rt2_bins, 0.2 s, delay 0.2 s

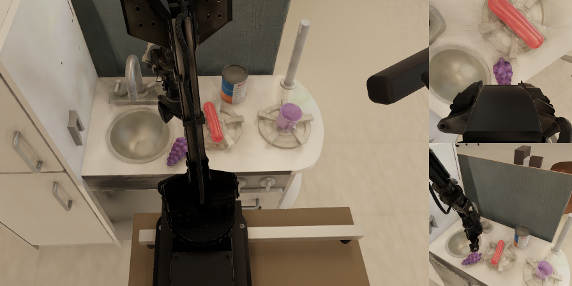R 241 46 102, 0 0 -100, -62 -79 0, 50. Camera -200 1 718, 54 -4 -84, -3 -100 3

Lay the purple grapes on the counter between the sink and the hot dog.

1 128 128 128 128 128 128 0
